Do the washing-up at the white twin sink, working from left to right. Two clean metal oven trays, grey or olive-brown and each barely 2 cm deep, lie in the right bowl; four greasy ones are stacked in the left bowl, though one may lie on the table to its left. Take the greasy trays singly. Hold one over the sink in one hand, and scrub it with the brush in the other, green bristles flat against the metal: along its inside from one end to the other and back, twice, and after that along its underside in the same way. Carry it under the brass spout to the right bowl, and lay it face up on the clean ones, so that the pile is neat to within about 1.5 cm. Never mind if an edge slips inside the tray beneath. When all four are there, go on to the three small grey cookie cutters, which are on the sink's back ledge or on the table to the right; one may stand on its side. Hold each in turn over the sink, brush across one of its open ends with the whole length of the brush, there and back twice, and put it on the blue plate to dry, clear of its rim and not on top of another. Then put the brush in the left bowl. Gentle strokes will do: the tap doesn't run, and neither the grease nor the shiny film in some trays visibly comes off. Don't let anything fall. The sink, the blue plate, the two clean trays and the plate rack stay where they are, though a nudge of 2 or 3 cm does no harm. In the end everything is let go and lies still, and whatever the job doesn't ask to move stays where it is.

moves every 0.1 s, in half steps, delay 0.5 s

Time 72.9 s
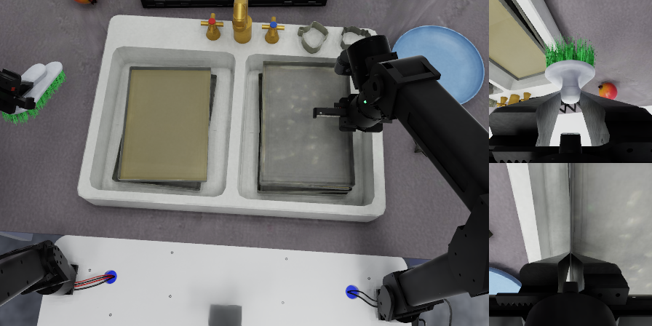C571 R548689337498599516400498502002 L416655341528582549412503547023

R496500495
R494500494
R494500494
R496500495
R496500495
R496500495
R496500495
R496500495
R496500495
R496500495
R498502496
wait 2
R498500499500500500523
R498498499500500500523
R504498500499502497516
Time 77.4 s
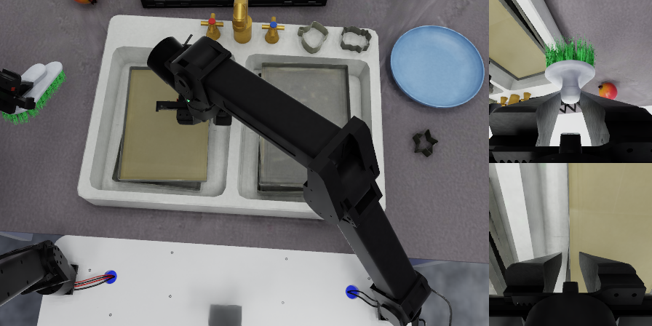C571 R478693341496599513400496501024 L416655341528582549412503547023

R511510502502500492500
R511510502502500492500
R510508504502500492500
R510508504502500492500
R510508504502500492500
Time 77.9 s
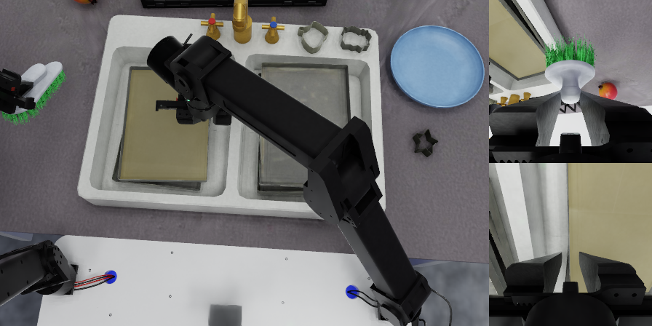C571 R478692341496599513400496501024 L416655341528582549412503547023

R510508504502500492500
R510508504502500492500
R508508502501500494500
R508510502501500494500
R508510502501500494500
R508510502501500494500
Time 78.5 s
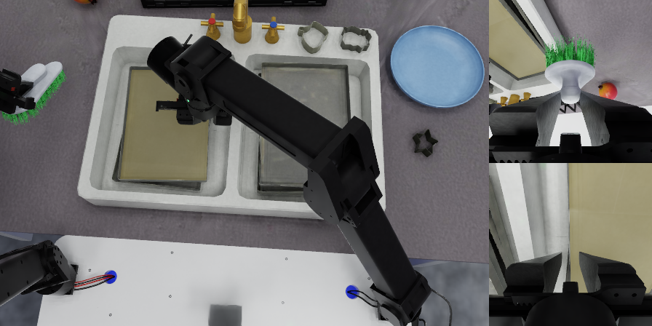C571 R478693341496599513400496501024 L416655341528582549412503547023

R508510502501500494500
R508510502501500494500
R506506501
R504504500
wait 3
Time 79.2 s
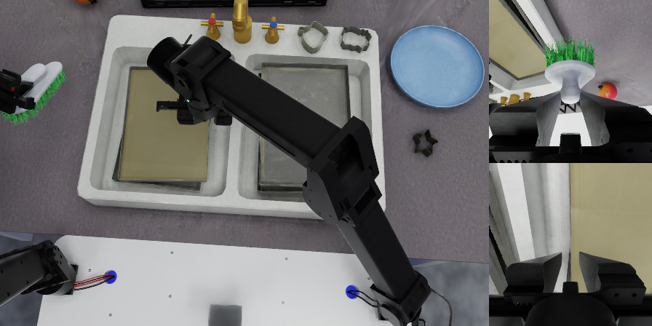C571 R479693342498599513400498501024 L416655341528582549412503547023

hold
R502506501
R502512501
R500514500
R498514503
R498514503
R498512503
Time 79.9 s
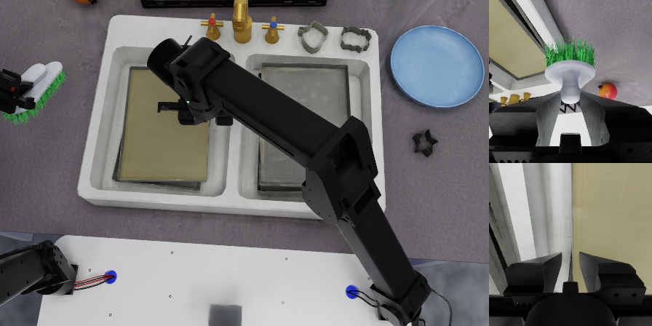C571 R479694342499599514400499501024 L416655341528582549412503547023

R498512503
R498512503
R498514503
R498514503
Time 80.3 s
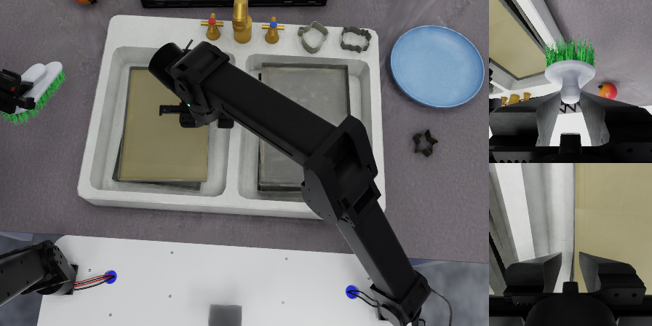C571 R480697341500599513400499501024 L416655341528582549412503547023

R500500500
hold
hold
hold
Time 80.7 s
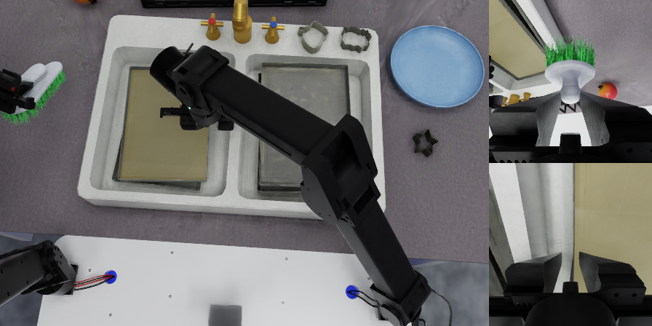C571 R480699341500599513400499501024 L416655341528582549412503547023

R500502500498500499477
R500502500498500499477
R500502500498500499489
R504502500
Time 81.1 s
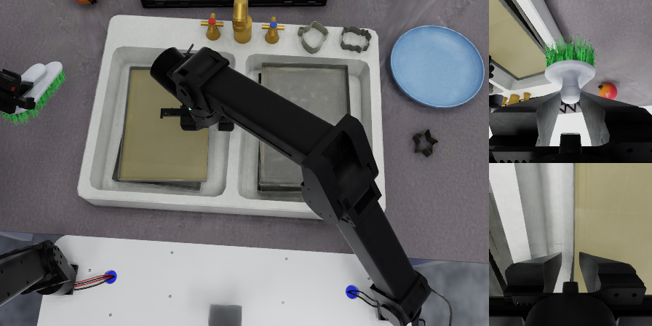C571 R480699341499599514400499501024 L416655341528582549412503547023

R504502500
R504502500
R503492499499500502499
R501482498500500504499
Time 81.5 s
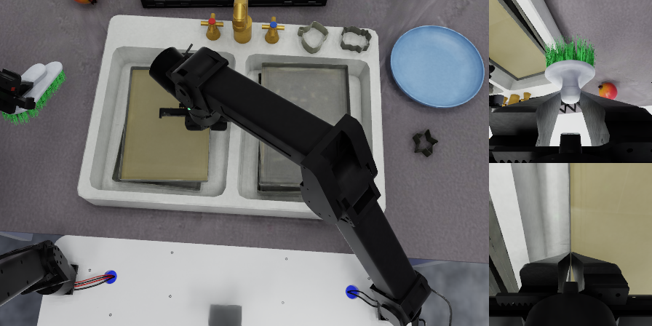C571 R479699341499599514400499501002 L416655341528582549412503547023

R499462494500500512499
R493442493499498516499
R481428493499490525499 L512496500500508500490
R471424494500482531499 L524490503499516502490
R469434493498474529499 L552480506496532502490
R466444493499466528499 L575474508496546502490
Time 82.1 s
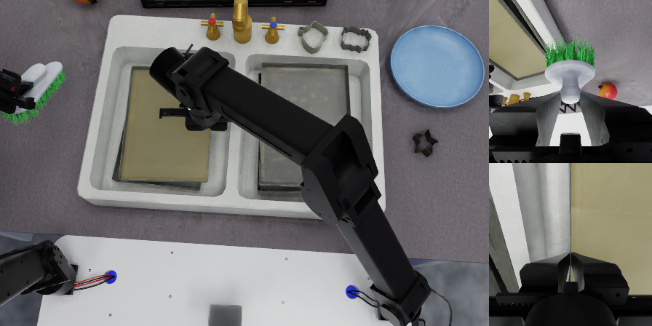C571 R480698340499599513400499501002 L416655341528582549412503547023

R465450492499462528499 L595468509493560503490
R463448491498458529499 L607464509492570505490
R463450491498460529499 L605474508492566505490
R467452489496464526499 L596486505491560504490
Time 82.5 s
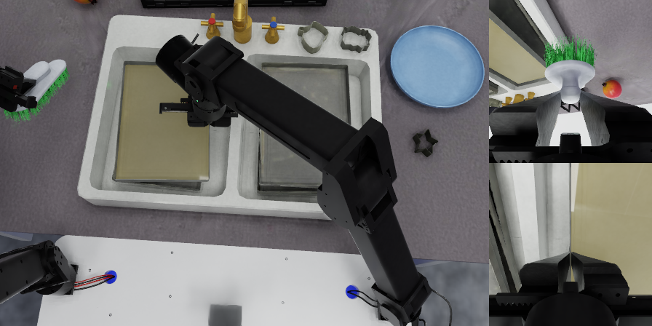C571 R479687338487599510401487493002 L420653342532583546416501555023

R472460488496472521499 L573512507492544502490
R477470488496478518499 L558532509494532501490
R483480494499488513499 L535544512497516501490
R482480503502496513499 L526550516499508497490
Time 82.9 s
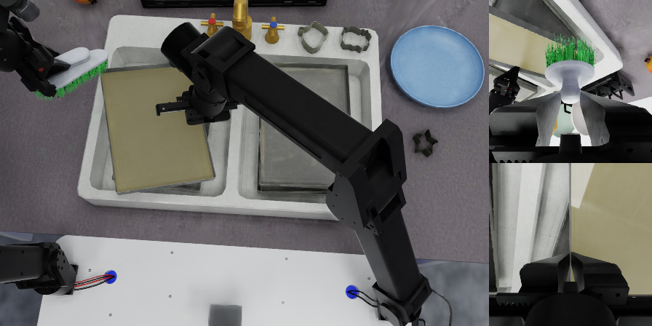C571 R475682335474597503407476472002 L439646344545584529445501583023

R481480505503500511499 L517540515
R481480505503500511499 L517524510
R482480503503498511499 L508514502
R483482501500498512499 L498514496496500502490
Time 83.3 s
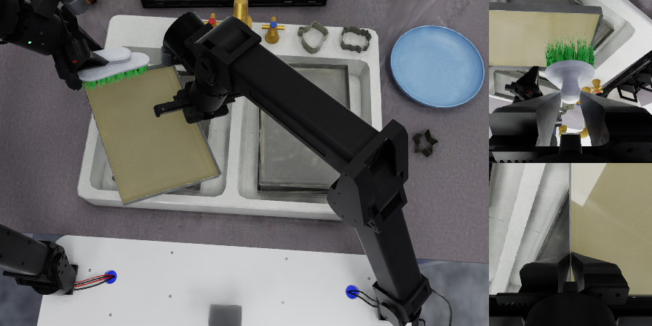C571 R474678333469595497412471462002 L451649346549586516465503594023

R483482501500498512499 L496508495
R483482501500498512499 L498506496
R483482501500498512499 L498506496
R483482501500498512499 L498506496
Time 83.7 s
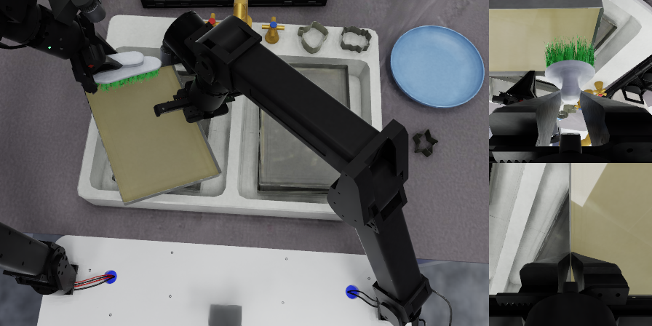C571 R474678334469595498412471462002 L453655348550585516466502594023

R481482500500498512499 L498506496
R481482500500498512499 L498506496
R486486501501498510499 L498506496
R487488499500498507499 L498504496
R487488499500498507499 L498504496
R489488498500498507499
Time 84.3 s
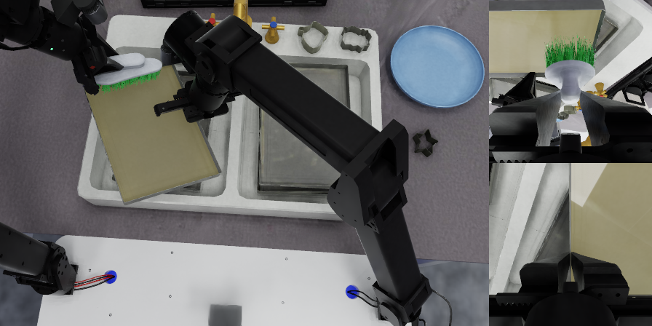C571 R474677334468595498413470462002 L453655348550585516466502594023

R489490498500498507499
R489488498500498507499
R488486500500498507499
R488486500500498507499
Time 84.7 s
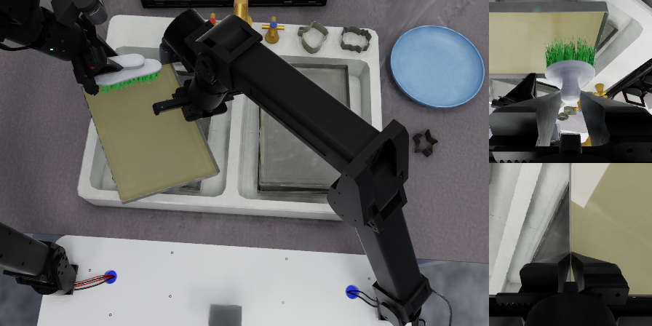C571 R473677334467595499413470461002 L453656348549586515466503594023

R489488498500498507499
R490490496500498507499
R489490498500498507499
R488486500500498507499
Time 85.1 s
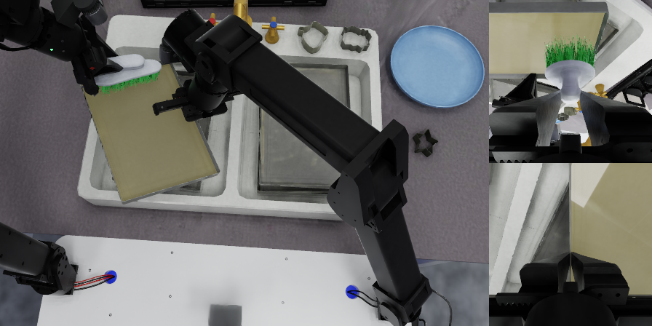C571 R473677334468595499413470461002 L452656347549586515466503594023

R488484500500498507499
R489486498500498507499
R490490496500498507499
R489490498500498507499
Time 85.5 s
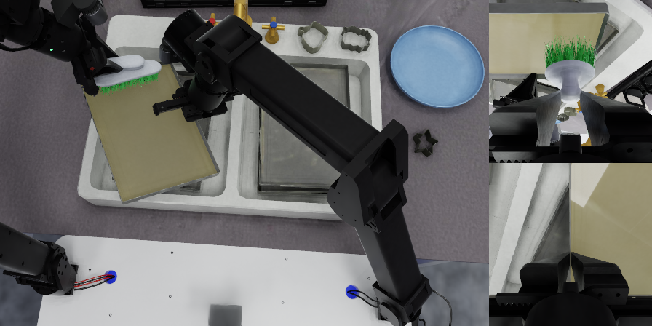C571 R473678334468595498413470461002 L452656347549586515466503594023

R488486500500498507499
R488484500500498507499
R489486498500498507499
R490490496500498507499
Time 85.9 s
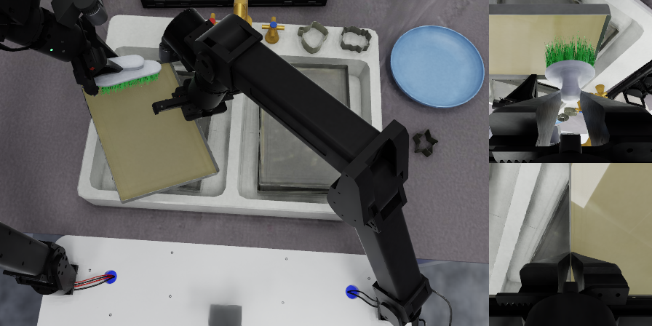C571 R473678334468595498413470461002 L452656347549586515466503594023

R490490496500498507499
R489486498500498507499
R488484500502498508499
R487484499502498508499
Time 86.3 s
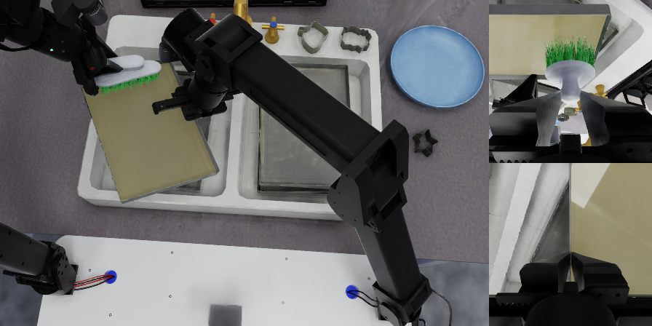C571 R473677334467595499413469461002 L452656347549586515466503594023

R488484500500498507499
R488484500500498507499
R488484500500498507499
R489490498500498507499
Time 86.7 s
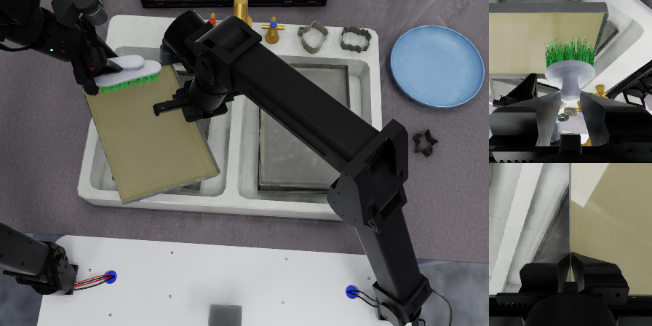C571 R473678334468595498413470461002 L452656347549586515466503594023

R489490498500498507499
R489490498500498507499 L502506504
R489486498500498507499 L504510505
R489486498500498507499 L507514507
R489486498500498507499 L507510507
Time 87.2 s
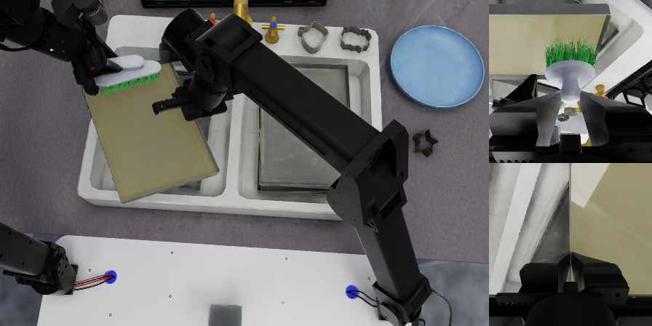C571 R473677334468595499413470461002 L452656347549586515466503594023

R489486498500498507499 L504510505
R489486498500498507499 L498512503
R489488498500498507499 L497510501
R491490499 L497508501
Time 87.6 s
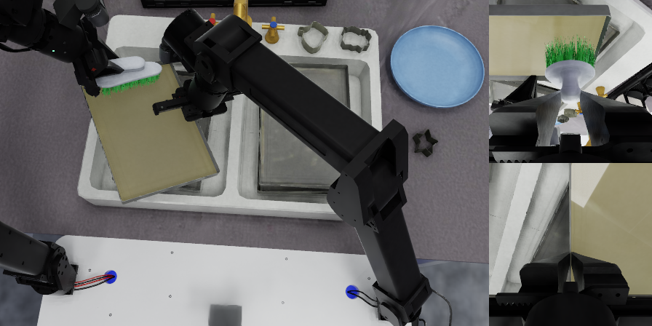C571 R473677334468595499413470461002 L453658348549586514466504594023

R496492500 L499506502
R497494501 L499506502
R497494501 L497506501
R497494501 L496510500
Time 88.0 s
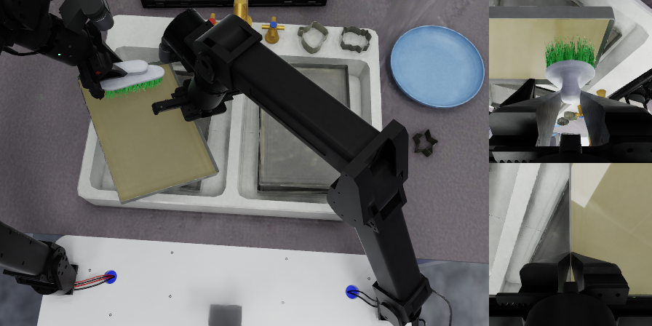C571 R473677334466594498414468461002 L453661348549586513465505594023

R497494501 L494512499
R494494501 L491514499
R493492503 L489516498
R493492503 L500500500500500500490
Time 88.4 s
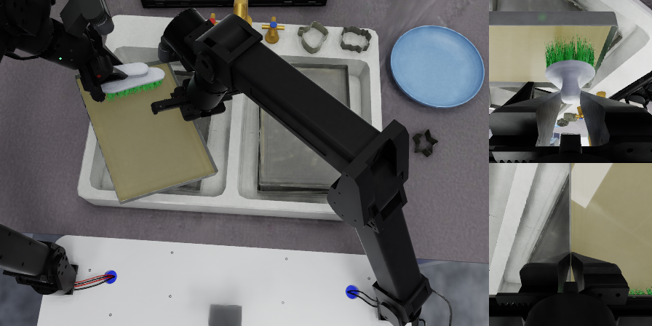C571 R472677334466594498414468461002 L453662348550586514466504594023

R493492503 L500500500
R493492503
R496492502
R496492502
